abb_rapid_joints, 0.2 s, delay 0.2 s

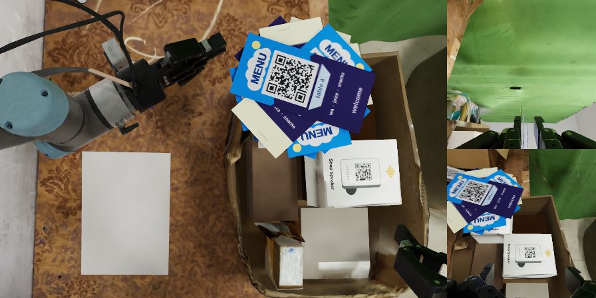R joints -73 -54 -111 -76 82 -163, 379 -282 429, 49 1 -87, -3 -100 -2, 88. L joints -75 -112 -91 -158 -15 -89, 669 -8 312, 50 -87 0, 1 0 100, 19. Camera 444 1 859, 9 -4 -99, 0 -100 4
T_ROB_R: MoveAbsJ [-73.2,-54.3,-111.5,-76.2,82.3,-163.0], vmax, fine, tool0;
T_ROB_R: g_MoveTo 87.6;
T_ROB_L: MoveAbsJ [-75.5,-111.8,-91.0,-158.2,-15.4,-89.3], vmax, fine, tool0;
T_ROB_L: g_MoveTo 19.3;

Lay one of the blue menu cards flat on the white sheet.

T_ROB_L: MoveAbsJ [-78.7,-113.1,-88.9,-158.7,-18.7,-89.6], vmax, fine, tool0;
T_ROB_L: g_MoveTo 19.1;
